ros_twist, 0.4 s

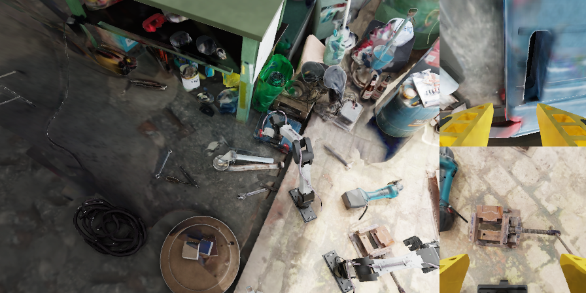R 271 -242 374, 44 0 -90, 3 -100 1, 94. L 50 651 84, 14 11 -98, 71 68 18, 43. Camera -633 -22 1775, 17 41 -90, 93 -38 0

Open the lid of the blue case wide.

right_twist: {linear: {x: 0.000, y: 0.000, z: 0.000}, angular: {x: 0.00, y: 0.00, z: 0.00}}
right_gripper: {position: 0.094}
left_twist: {linear: {x: -0.009, y: 0.006, z: -0.049}, angular: {x: -0.01, y: 0.01, z: 0.00}}
left_gripper: {position: 0.043}
